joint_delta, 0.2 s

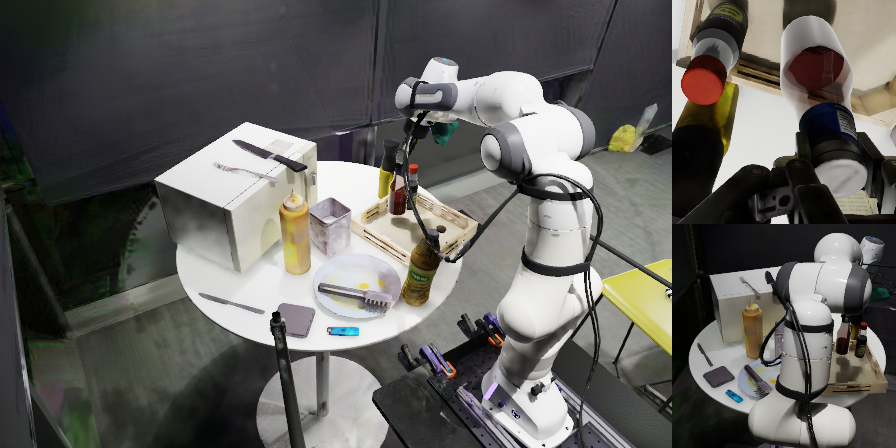R joints 4 14 -18 -102 18 122 -55, 654 -106 223, 18 17 -97, -56 83 4, 31. Camera -372 732 1031, 67 -39 -63, -50 -86 0

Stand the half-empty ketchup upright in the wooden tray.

R504492500471493545495469
